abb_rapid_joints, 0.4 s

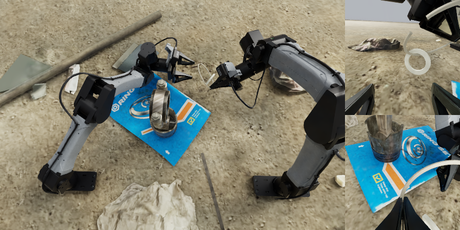R joints 18 123 98 -66 -57 -98, 347 -140 140, -26 80 -54, 92 38 12, 3. L joints -31 162 118 43 67 -3, 455 -60 85, -15 -99 0, -99 15 6, 72. Camera 54 -4 717, 30 2 -95, 2 -100 -2
T_ROB_R: MoveAbsJ [17.8,122.8,98.3,-66.0,-57.4,-98.4], vmax, fine, tool0;
T_ROB_R: g_MoveTo 3.2;
T_ROB_L: MoveAbsJ [-31.5,161.9,118.1,42.9,67.2,-2.9], vmax, fine, tool0;
T_ROB_L: g_MoveTo 71.8;

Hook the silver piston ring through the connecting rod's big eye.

T_ROB_R: MoveAbsJ [23.3,99.2,78.8,-46.9,-48.3,-91.2], vmax, fine, tool0;
T_ROB_R: g_MoveTo 0.0;
T_ROB_L: MoveAbsJ [-28.7,148.7,106.8,44.9,68.0,-10.2], vmax, fine, tool0;
T_ROB_L: g_MoveTo 73.1;
